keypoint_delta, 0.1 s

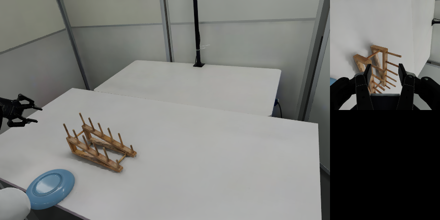R -625 497 855, 53 68 51, 49 -74 46, 54. Camera 736, -7 54 84, 99 13 0

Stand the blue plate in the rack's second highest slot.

R468527471530480509518476494
